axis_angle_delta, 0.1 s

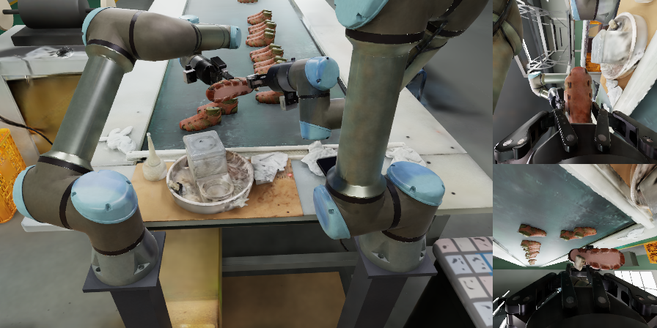R 461 -19 235, 79 46 -40, -50 87 0, 36. L 490 60 199, -87 -50 0, 0 0 -100, 59. Camera -535 59 690, 79 -4 -62, -5 -100 0

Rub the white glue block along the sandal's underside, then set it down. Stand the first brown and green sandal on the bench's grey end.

right position: 0.3 0.1 -0.3; rotation: -0.66 0.74 -0.17 0.6; gripper: 0.0
left position: 0.0 0.0 0.0; rotation: 0.00 1.00 0.00 0.1; gripper: 1.9
